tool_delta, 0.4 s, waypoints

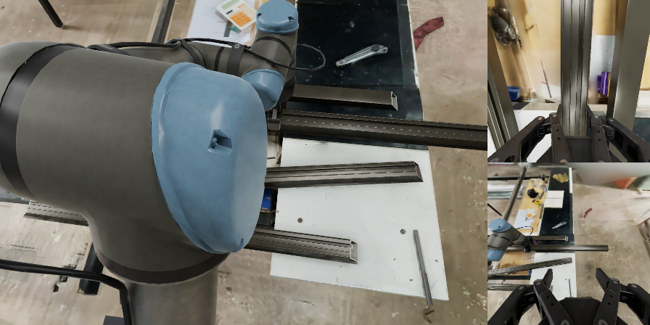R 343 308 260, 6 85 52, 99 0 -12, 88. L 36 728 500, 0 100 0, 14 0 99, 47. Camera 809, -6 89 46, 100 6 0

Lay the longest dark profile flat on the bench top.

L501500503500500500485
